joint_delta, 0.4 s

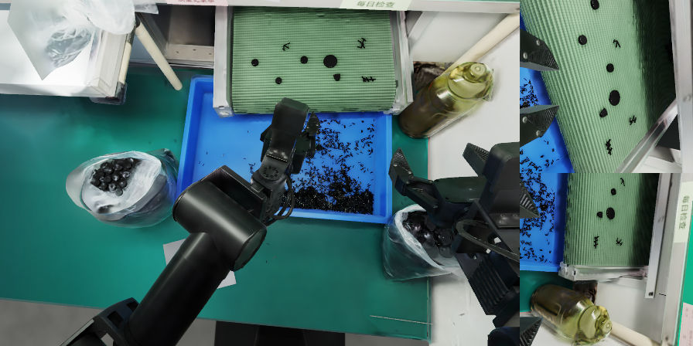R joints 45 -8 0 -153 0 49 0, 318 -233 299, 78 1 -62, 9 -99 10, 103. L joints 12 6 -32 -114 7 38 21, 405 -13 207, 78 -23 -58, -28 -96 0, 41. Camera 159 20 791, 19 8 -98, 7 -100 -7

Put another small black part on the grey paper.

L301432446698611469623501
